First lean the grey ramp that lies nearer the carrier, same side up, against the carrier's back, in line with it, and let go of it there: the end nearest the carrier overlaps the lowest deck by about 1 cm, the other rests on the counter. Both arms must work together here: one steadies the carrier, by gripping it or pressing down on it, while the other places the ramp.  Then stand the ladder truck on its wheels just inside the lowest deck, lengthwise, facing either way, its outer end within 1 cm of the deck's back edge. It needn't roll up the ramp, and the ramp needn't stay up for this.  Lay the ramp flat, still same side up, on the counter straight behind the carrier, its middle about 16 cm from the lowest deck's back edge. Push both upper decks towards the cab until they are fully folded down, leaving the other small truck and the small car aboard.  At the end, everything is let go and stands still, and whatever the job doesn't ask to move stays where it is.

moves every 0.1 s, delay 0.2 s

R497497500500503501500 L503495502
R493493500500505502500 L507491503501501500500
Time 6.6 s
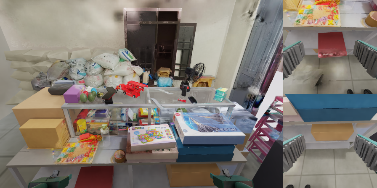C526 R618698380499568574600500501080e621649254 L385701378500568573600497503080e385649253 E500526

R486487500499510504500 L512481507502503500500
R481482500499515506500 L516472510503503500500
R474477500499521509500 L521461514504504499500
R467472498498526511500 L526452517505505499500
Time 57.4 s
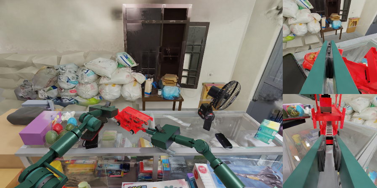C526 R508638409427527563565500576012e599633302 L451627455529535589595500469000e411611320 E500526

R488498510
R488499510
R490499508
R492499507
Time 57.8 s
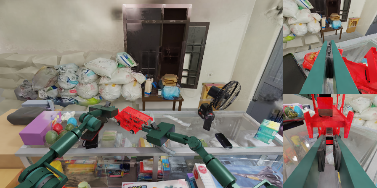C526 R502638414427527563565500576012e593629306 L451627455529535589595500469000e411611320 E500526

R493499506
R494499505
R496500503
R497500501
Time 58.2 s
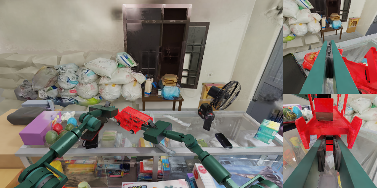C526 R499637417427526563565500576012e590626309 L451627455529535589595500469000e411611320 E500526

R499500501500499501514
R500500500500499501506
hold
hold
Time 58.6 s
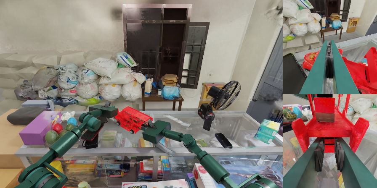C526 R498637417426526562565500576018e588625309 L451627455529535589595500469000e411611320 E500526

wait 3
R500501500
R500502500
R499503501
R499505501
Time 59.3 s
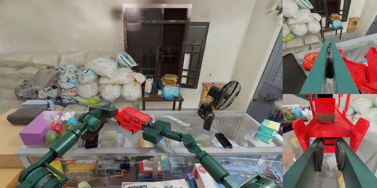C526 R498637417426525562565501576017e588625309 L451627455529535589595500469000e411611320 E500526

R498504502
R497503503
R496501503
R495500503
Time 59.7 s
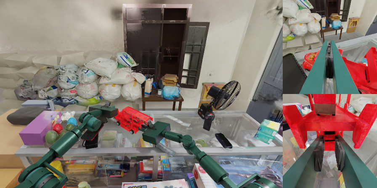C526 R497640418426526562564501576017e587625309 L451627455529535589595500469000e411611320 E500526

R496500503
R497500503
R498500502
R498500501
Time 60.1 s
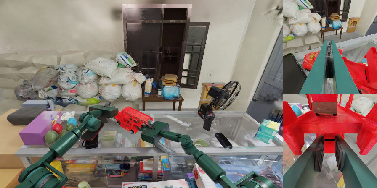C526 R496640419426526562564501576017e585623310 L451627455529535589595500469000e411611320 E500526

hold
hold
hold
hold
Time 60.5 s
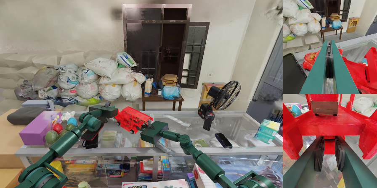C526 R495640419426526562564501576017e585623310 L451627455529535589595500469000e411611320 E500526

R503500498
R505500496
R510500491
R515501487
R520498484
R522497481
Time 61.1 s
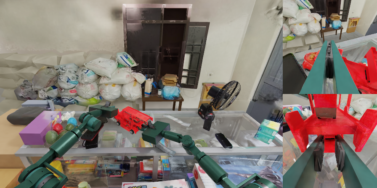C526 R498639417426525562565501576017e588626308 L451627455529535589595500469000e411611320 E500526

R523488480501500499494
R524483480500500500494
R520477484502500501492
R515469487504500503493
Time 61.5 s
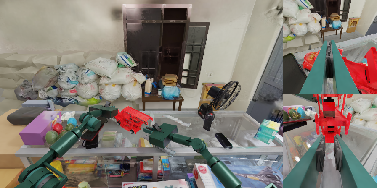C526 R507635408426525562564501577013e598632303 L451627455529535589595500469000e411611320 E500526

R507473494503500504495
R500476501504500504500
R494483505503500503500
R491490508
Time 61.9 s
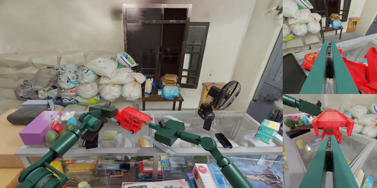C526 R512624404425519563564500577000e604634301 L451627455529535589595500469000e411611320 E500526

R488495509
R487497510500500501504
R487499511
R487501511
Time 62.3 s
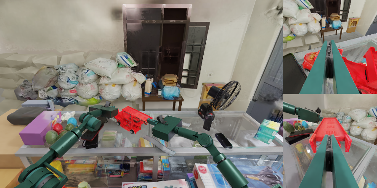C526 R508619408425516564565501576000e600632304 L451627455529535589595500469000e411611320 E500526

R487502510
R487503510
R487504510
R488505509
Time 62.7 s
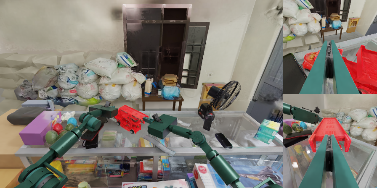C526 R503620413425516564565501576000e595628307 L451627455529535589595500469000e411611320 E500526

R489506509
R490507508
R491506507
R492506506
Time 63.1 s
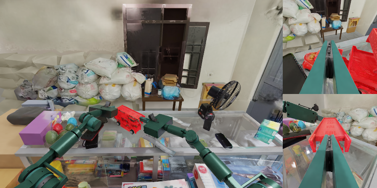C526 R498623417425516564565501576000e590625310 L451627455529535589595500469000e411611320 E500526

R494505504
R496504503
R497502502
R498501501
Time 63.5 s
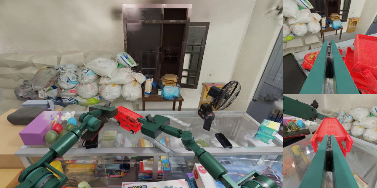C526 R495626419424516564565501576000e587623311 L451627455529535589595500469000e411611320 E500526

hold
hold
hold
hold
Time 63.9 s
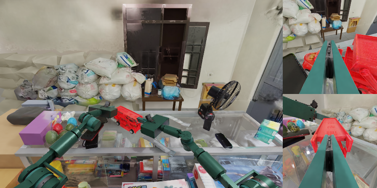C526 R494626420425515564565501576000e586623311 L450627455529535589595501469000e411611320 E500526

R502500498 L501498500
R505500497 L501497500
R510500492 L501493500
R514499489 L501489500
R518497485 L500485498
R521498483 L498482495
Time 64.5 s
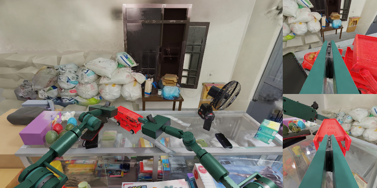C526 R497625418424515564565501576000e589625309 L451627454529537589595500469000e411611320 E500526

R523495480501500499540 L496481490500500500540
R525493479501500499540 L495481485500500500540
R523493481500500500532 L494482484501500500531
R521495483500500500521 L494484484501501500520
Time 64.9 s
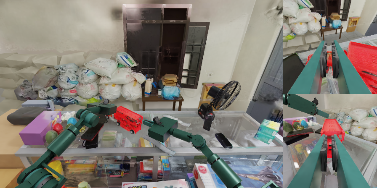C526 R505623409424515564564501576013e598631304 L450620451529537588595499469013e409613319 E500526

R515496488500500499510 L496487488501501500509
R509498493 L498492493
R504500497 L499495497
L500497500
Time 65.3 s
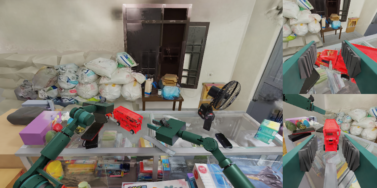C526 R513620403424515564564500577039e606635300 L448614445529537588595500469039e407617317 E500526

L501498501
L500497501
L500497500
L500497500
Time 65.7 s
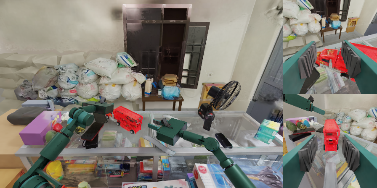C526 R514620403424515564564500577039e606635300 L447614444529537588595500469039e407617317 E500526

L500497501
L501497501
L501497501
L500497501
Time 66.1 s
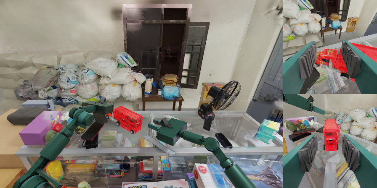C526 R514620403424515564564500577039e606635300 L447614444529537588595500469039e407617317 E500526

L500497500
L500498500
L501498501
L501497501
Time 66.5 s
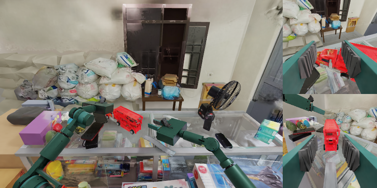C526 R514620403424515564564500577039e606635300 L447614444529537588595500469039e407617317 E500526

L500496501
L500497501
L500497500
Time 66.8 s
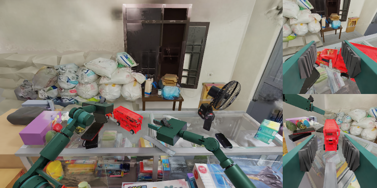C526 R514620403424515564564500577039e606635300 L447614444529537588595500469039e407617317 E500526

L500497500
L501498501
L501497501
L500497500
L500497500
L501497501
done
